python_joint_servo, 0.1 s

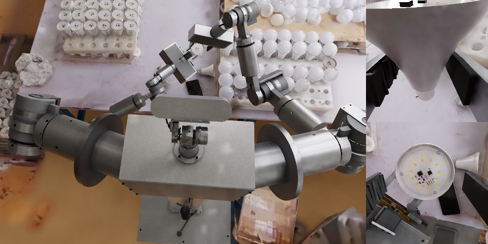R joints 153 -103 -97 -68 3 113 32, 519 -20 282, 25 31 -92, 4 -95 -31, 77. L joints 64 94 -42 -86 23 52 -12, 536 2 216, 76 -56 -34, -65 -64 -41, 42. Camera -249 4 1370, 35 2 -94, 6 -100 0
right.servo_j([2.677, -1.790, -1.701, -1.179, 0.056, 1.972, 0.565])
right.gripper.move(0.077)
left.servo_j([1.117, 1.632, -0.728, -1.498, 0.409, 0.909, -0.203])
left.gripper.move(0.042)

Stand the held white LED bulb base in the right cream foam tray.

right.servo_j([2.674, -1.785, -1.687, -1.114, 0.068, 1.927, 0.555])
right.gripper.move(0.078)
left.gripper.move(0.000)
